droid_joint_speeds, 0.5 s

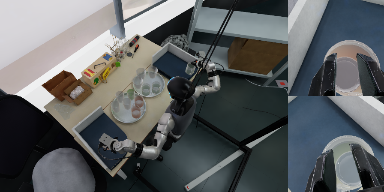R joints 40 -61 -80 -7 72 69 11, 159 -454 177, 72 -34 -61, -44 -90 -2, 20. L joints 29 75 66 5 -59 63 -27, 222 442 176, 78 16 -60, 22 -98 3, 21. Camera -148 498 1164, 34 -39 -85, -76 -65 0

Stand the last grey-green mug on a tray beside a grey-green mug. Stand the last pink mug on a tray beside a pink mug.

[0.02, -0.01, 0.01, 0.14, -0.06, -0.05, 0.06, 0.74, 0.02, 0.03, -0.04, 0.16, 0.06, -0.09, -0.09, 0.74]
